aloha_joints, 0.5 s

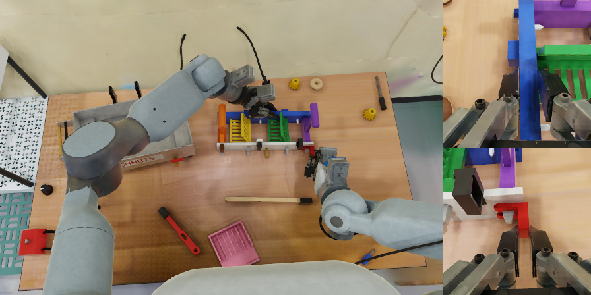R joints -12 24 -70 118 90 10 54, 447 -267 22, 71 -6 -70, -8 -100 0, 10. L joints -6 -83 61 -43 -41 10 52, 580 -169 48, -3 -70 -71, -100 4 0, 16. Camera 101 26 965, 38 -2 -92, -6 -100 0
[-0.105, -1.443, 1.060, -0.751, -0.711, 0.180, 0.902, 0.16, -0.217, 0.419, -1.222, 2.054, 1.569, 0.166, 0.938, 0.10]

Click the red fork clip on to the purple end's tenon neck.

[-0.105, -1.443, 1.060, -0.751, -0.711, 0.180, 0.902, 0.00, -0.217, 0.421, -1.221, 2.056, 1.569, 0.165, 0.938, 0.24]
